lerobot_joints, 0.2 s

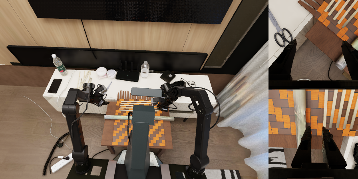R joints 29 101 -81 35 3 -66, 338 -126 122, -2 38 -92, 100 5 -1, 15. L joints 3 88 -50 -5 -31 42, 381 264 125, 43 -48 -77, -74 -67 0, 79. Camera -147 26 1049, 56 3 -83, 6 -100 1
{"right_j1.pos": 29.1, "right_j2.pos": 101.3, "right_j3.pos": -80.6, "right_j4.pos": 35.4, "right_j5.pos": 3.2, "right_j6.pos": -65.9, "right_grip.pos": 15, "left_j1.pos": 3.4, "left_j2.pos": 88.1, "left_j3.pos": -49.6, "left_j4.pos": -5.1, "left_j5.pos": -31.3, "left_j6.pos": 42.3, "left_grip.pos": 82}

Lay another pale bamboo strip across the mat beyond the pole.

{"right_j1.pos": 29.3, "right_j2.pos": 100.7, "right_j3.pos": -79.7, "right_j4.pos": 34.6, "right_j5.pos": 2.7, "right_j6.pos": -65.7, "right_grip.pos": 15, "left_j1.pos": 11.0, "left_j2.pos": 86.1, "left_j3.pos": -39.8, "left_j4.pos": -21.7, "left_j5.pos": -32.9, "left_j6.pos": 31.1, "left_grip.pos": 82}
